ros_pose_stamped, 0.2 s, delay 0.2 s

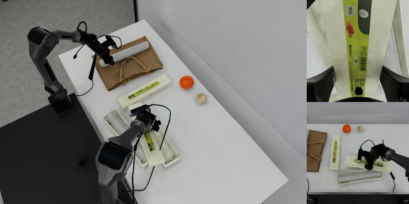R 281 -66 137, 4 19 -98, -98 20 -1, 70. L 330 409 152, 38 0 -92, -1 100 0, 40. Camera 85 -472 1157, 26 44 -86, 86 -52 0
right_pose: {position: {x: 0.2812, y: -0.0662, z: 0.1367}, orientation: {x: -0.631, y: 0.770, z: 0.059, w: 0.077}}
right_gripper: {position: 0.0700}
left_pose: {position: {x: 0.3300, y: 0.4085, z: 0.1520}, orientation: {x: -0.004, y: 0.981, z: 0.000, w: 0.194}}
left_gripper: {position: 0.0399}

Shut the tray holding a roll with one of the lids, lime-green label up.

right_pose: {position: {x: 0.2341, y: -0.0318, z: 0.1501}, orientation: {x: -0.718, y: 0.691, z: 0.056, w: 0.060}}
right_gripper: {position: 0.0286}
left_pose: {position: {x: 0.3555, y: 0.4661, z: 0.1494}, orientation: {x: 0.015, y: 0.972, z: -0.002, w: 0.234}}
left_gripper: {position: 0.0396}
